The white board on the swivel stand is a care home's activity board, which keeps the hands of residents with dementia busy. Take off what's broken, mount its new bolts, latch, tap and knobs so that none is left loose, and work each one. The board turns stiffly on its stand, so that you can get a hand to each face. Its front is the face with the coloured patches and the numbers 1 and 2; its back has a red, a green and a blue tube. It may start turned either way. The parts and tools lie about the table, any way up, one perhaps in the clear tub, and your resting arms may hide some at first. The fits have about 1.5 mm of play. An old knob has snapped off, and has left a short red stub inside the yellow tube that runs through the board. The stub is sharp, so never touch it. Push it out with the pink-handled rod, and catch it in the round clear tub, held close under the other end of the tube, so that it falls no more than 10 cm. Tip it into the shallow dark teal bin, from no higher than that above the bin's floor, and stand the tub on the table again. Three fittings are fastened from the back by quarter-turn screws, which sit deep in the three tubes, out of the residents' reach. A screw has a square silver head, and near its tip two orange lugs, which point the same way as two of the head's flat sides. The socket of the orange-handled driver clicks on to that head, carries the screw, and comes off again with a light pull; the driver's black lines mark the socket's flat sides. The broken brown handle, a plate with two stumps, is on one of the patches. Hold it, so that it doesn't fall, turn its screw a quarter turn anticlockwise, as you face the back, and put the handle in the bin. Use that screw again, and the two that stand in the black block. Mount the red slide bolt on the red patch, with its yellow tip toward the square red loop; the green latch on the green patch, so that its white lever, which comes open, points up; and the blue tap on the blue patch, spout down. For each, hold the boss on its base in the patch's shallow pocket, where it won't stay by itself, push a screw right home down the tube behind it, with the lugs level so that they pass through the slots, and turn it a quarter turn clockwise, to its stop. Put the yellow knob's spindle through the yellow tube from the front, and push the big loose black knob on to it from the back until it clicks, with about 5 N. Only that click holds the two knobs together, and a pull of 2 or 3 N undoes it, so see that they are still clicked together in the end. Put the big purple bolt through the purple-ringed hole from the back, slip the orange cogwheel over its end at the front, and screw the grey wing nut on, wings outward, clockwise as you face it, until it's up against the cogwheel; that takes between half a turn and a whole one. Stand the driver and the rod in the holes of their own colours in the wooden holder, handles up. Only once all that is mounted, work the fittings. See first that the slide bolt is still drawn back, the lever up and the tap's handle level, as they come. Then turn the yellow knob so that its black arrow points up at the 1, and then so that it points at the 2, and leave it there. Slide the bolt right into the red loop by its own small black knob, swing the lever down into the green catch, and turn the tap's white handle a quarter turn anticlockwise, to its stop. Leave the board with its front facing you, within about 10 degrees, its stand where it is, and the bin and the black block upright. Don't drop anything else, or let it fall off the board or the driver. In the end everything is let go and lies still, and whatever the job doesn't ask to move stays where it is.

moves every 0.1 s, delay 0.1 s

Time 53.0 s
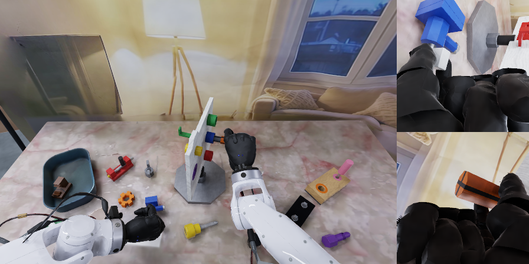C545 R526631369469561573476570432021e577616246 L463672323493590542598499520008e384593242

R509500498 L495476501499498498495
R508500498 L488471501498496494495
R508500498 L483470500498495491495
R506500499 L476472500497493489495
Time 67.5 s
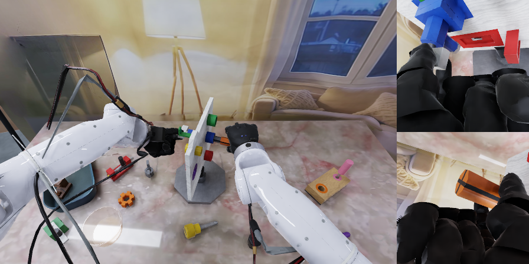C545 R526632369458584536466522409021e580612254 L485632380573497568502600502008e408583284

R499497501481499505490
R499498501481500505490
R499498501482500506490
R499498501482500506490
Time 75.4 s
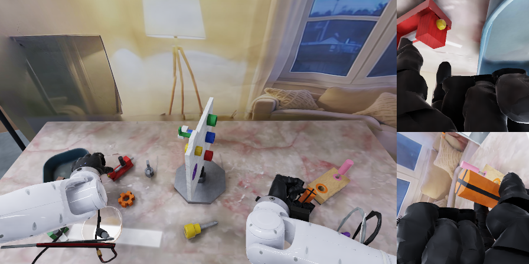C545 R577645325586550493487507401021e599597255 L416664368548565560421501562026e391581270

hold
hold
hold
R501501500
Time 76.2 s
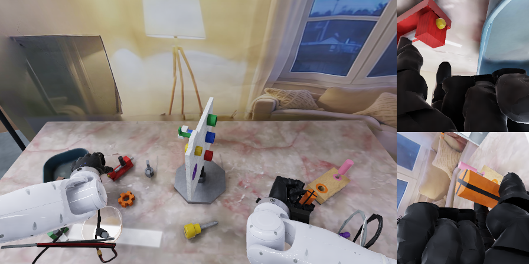C545 R577647325586550493488506401021e599598253 L416664369548564560421501562026e391581270

R502507498498501500490
R502507499
R502507500498500500490
R502505500e497507492
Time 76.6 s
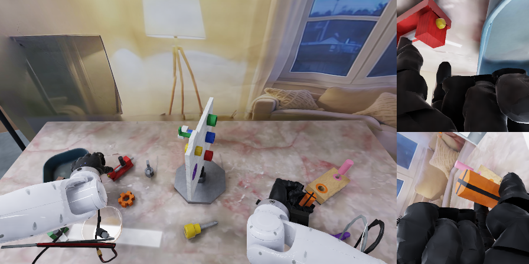C545 R578649325586549491488504401021e598600251 L416664369548564560421501562026e391581270

R501505500e496509490
R501508499499501501490
R501507499
R501506500
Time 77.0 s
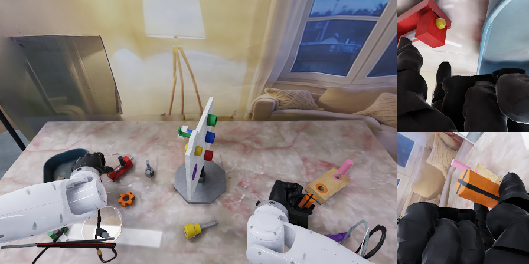C545 R578651325586550490487502401021e597603249 L416664369548564560421501562026e391581270

R501507500
R501505500e495508491
R500505499e494509489
R500508498
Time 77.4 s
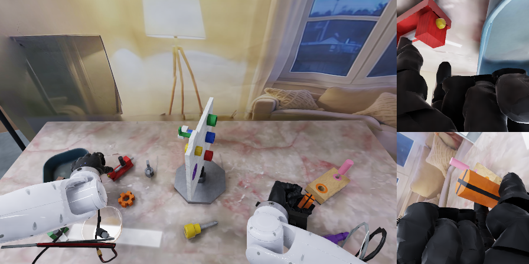C545 R578654325586550490488503401021e596604247 L416664369548564560421501562026e391581270

R501508499
R501506500
R501505500
R500503500e495507492
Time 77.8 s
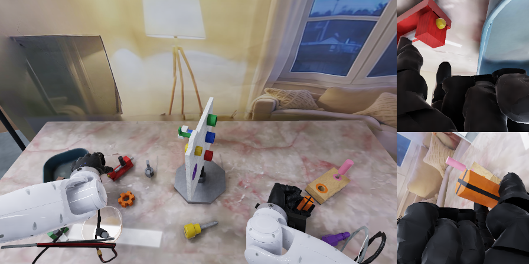C545 R578656325586550490487502401021e595606246 L416664369548564560421501562026e391581270

R500502499e496506491
R501503498
R501502499
R500502499
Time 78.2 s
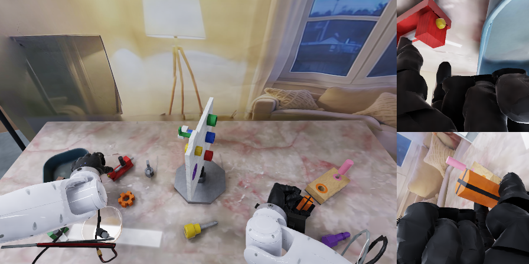C545 R578656325586550490487503401021e594607244 L416664369548564560421501562026e392581271

R500502499
R500502499
R500502499
R500502499
R500500500
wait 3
L502499503501500501509
L505499505501500501509
L510499510500500500505
L513497514
L514496517501499500500
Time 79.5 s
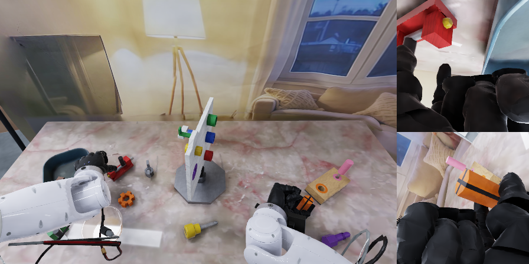C545 R578656325586550490487503401021e594607244 L420664372547565560421500562034e395583273

L513497516
L509499511
L507501509
L505502509
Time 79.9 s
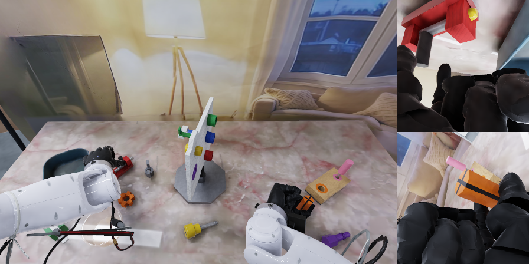C545 R578656325586550490487503401021e594607244 L423664376546565561421499561034e399584276

L506502508
L503501505
L503502504
L503503505
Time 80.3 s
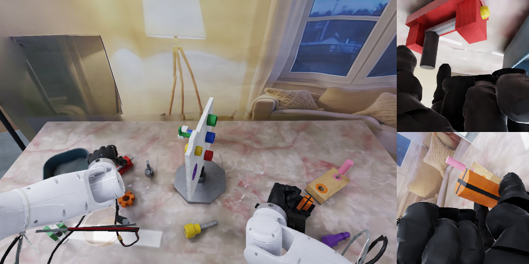C545 R578656325586550490487503401021e594607244 L424665378546564561421499561034e401585278

L504504505
L502504503
L502503502
L501502501
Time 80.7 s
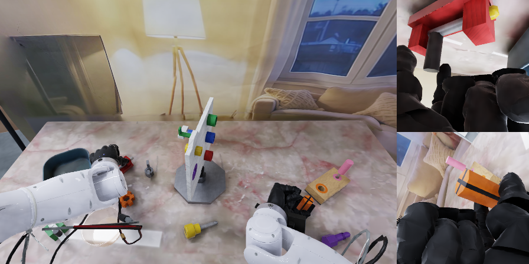C545 R578656325586550490487503401021e594607244 L425666380546564561421499561034e403586279

hold
hold
hold
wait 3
L500499500501500500465
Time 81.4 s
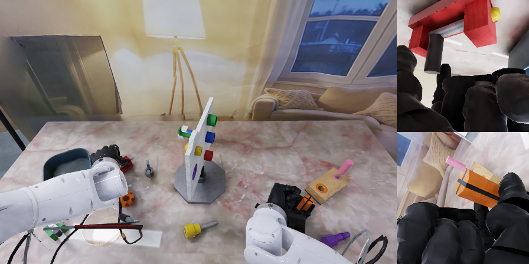C545 R578656325586550490487503401021e594607244 L426666380547564561421499561034e403586279

L500500500501500500465
L500500500500500500490
L500500500500500500490
L500500500500500500490
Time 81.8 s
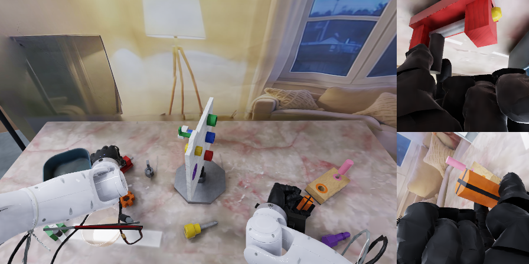C545 R578656325586550490487503401021e594607244 L426666380547564561421499561013e403586279

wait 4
R500498500 L500496500
R500497500 L500492500
R501491500 L503482501500500498490
R502485500 L505475503501500497490
R501479503502499501490e502501491 L513469507502499492490
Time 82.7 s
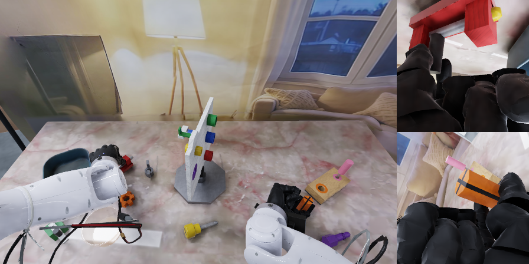C545 R578654325586550490488501401021e594607244 L427662379548563561421501561013e401584278

R499477505503499503490e502502490 L519468508501498489490
R495483507505499507490 L526470509500498485490
R492487511507497510490 L530474510500497483490
R496491508505498506490 L520483507501498489490
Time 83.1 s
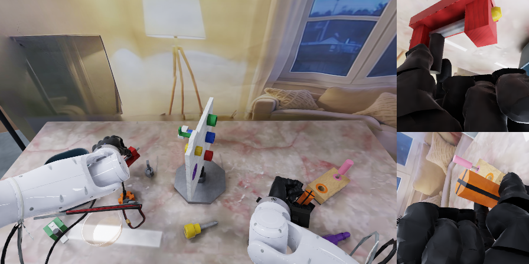C545 R575648328581559496491506401021e595607241 L436651382557553563420518557013e399581279

R495494510506498508490 L521487506499498489490
R489498514508497513490e500502492 L526490505497497484490
R488498517510496515490e500502491 L532489506496497482490
R488499517511496515490 L530490505495497482490
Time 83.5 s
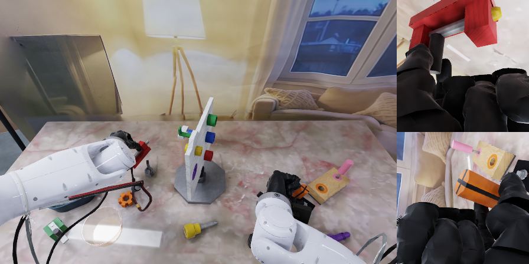C545 R570648333568573508494516401021e596606239 L447647384565543563424539552013e401582280

R488499517510496515490 L527493504494497482490
R489499516510496515490 L525494505493496483490
R489499517510496515490 L525496504492497483490
R489500516510496515490 L525496503492497483490
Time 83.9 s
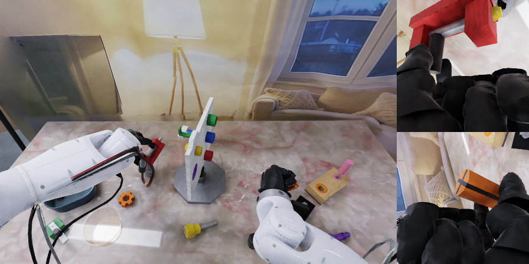C545 R563649339549584523496528404021e596607237 L458646384572533561435562543013e405583282

R489500517510497515490 L522497503492497483490
R490500517510497515490 L522499503491498484490
R489500517510496515490 L520500503491498484490
R489500517510496515490 L520500503491498484490
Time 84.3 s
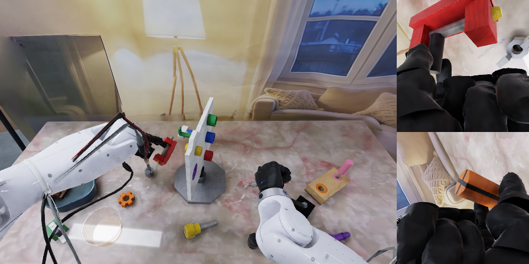C545 R558650345530589535495538408021e596607235 L466647384576525559448579533013e408583284

R489500517510496515490 L519500503491498484490
R489500517510496515490 L520502502490499484490e512497508
R489501517509497515490 L519503502490499484490e514497509
R489501517509497515490 L518504503491499485490
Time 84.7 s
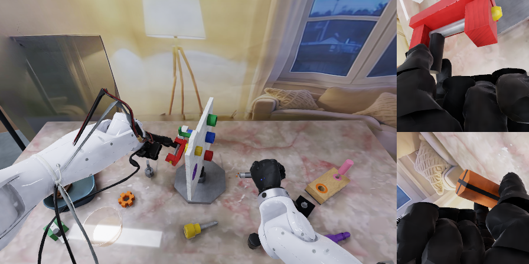C545 R551651352503587550490550414021e592610235 L476648384581514557471594518013e415584287

R489500518510496515490 L518507502491499484490
R490501518510497514490 L518508501490500484490
R491501516509497513490 L514508500491500487490
R492500514508497512490 L509506501494499491490
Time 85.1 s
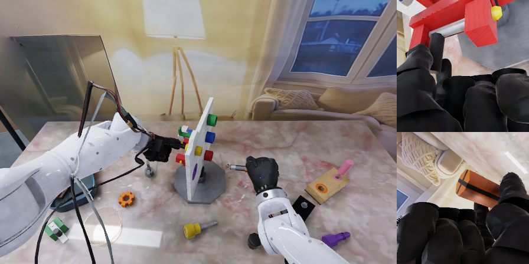C545 R545652358482578560484558420021e587613235 L483651384583505556491599505013e421585289

R495500513506498509490 L507504501496499493490
R498499509503500504490 L504502501498500496490
R498498508503500504490 L502501501498500498490
R497497508504499505490 L502501501499500498490
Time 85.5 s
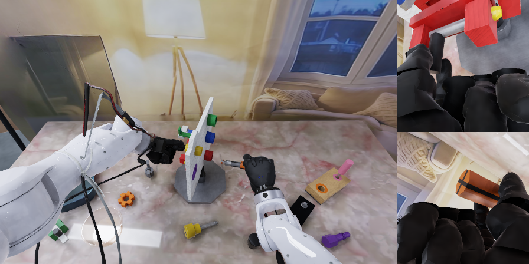C545 R543653361474573563480560422021e582616236 L484652384583502556497600501013e425585290

R497498508504499505490 L503500501
R498498508504499504490 L502501500499500498490
R499497506503499503490 L502501500
R499498506502499503490
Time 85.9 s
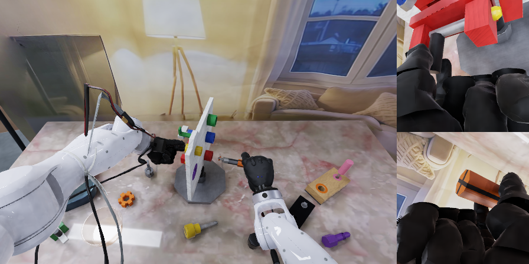C545 R541653362469569565478561424021e580617238 L485653384583501556499600500013e427585290

R498497507503499503490
R499497505502500502490
R501497503
R502496503
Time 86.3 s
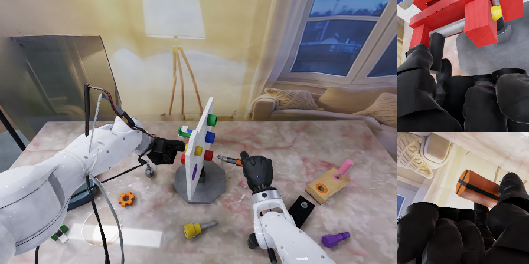C545 R541653363466567566477562425021e578618238 L485653384583501556499600500013e427585291

R502497503
R501497502
R501497502
R501498501
hold
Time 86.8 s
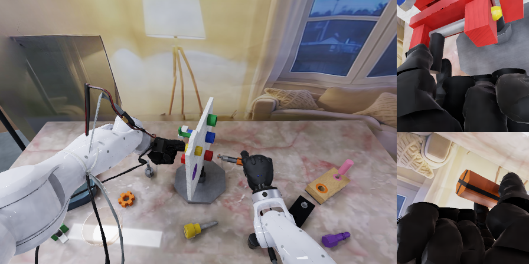C545 R541652364467567566476562425021e578618238 L485653384583501556499600500013e427585291

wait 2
R499500500 L501499500
R498500499 L502499500501499501490
R495500498 L505499499502499502490
R493500498500501500490 L507500498
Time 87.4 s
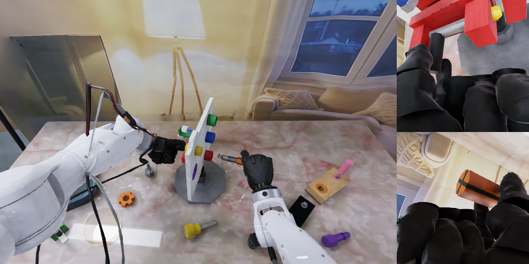C545 R541652364467567567476563426021e578618238 L486652384582501557497600502013e427585290

R490501497 L509501497501500501490
R488502497500501500490 L508501498
R487502498 L508500497
R487502499 L505500498
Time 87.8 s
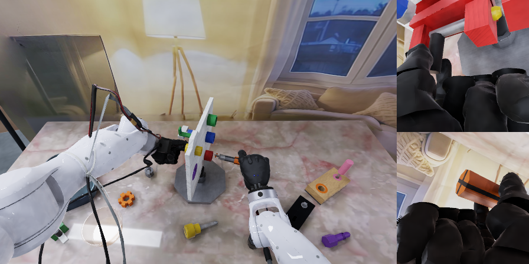C545 R537652363468567567475563426021e576618239 L489652383582502557496600503013e426586290

R489502501 L504501498
R490501502 L502501498
R492501501 L502501498
R492501501
